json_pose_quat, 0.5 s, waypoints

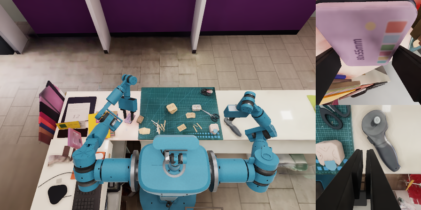R 385 -415 123, 1 2 -100, 0 -100 -2, 4. L 439 296 34, -62 1 -78, -39 -87 29, 58. Camera -163 44 1284, 49 3 -87, 1 -100 -3
{"right": {"position": [0.385, -0.415, 0.123], "rotation": [0.009, -1.000, 0.001, -0.006], "gripper": 0.004}, "left": {"position": [0.439, 0.296, 0.034], "rotation": [0.078, 0.914, -0.239, -0.319], "gripper": 0.058}}

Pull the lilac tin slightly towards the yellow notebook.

{"left": {"position": [0.437, 0.304, 0.036], "rotation": [0.150, 0.907, -0.225, -0.322], "gripper": 0.052}}
